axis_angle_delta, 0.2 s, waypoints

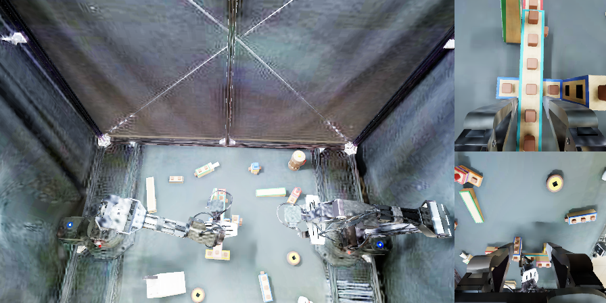R -1 -253 265, 0 30 -95, -100 0 0, 46. L 36 23 54, 41 -7 -91, 0 -100 8, 31. Camera -220 6 1246, 44 0 -90, 3 -100 2

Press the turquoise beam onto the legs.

right position: 0.0 0.0 0.0; rotation: -0.63 -0.56 0.53 0.1; gripper: 4.7
left position: -0.2 0.2 -1.1; rotation: 0.97 -0.14 -0.22 1.5; gripper: 0.0
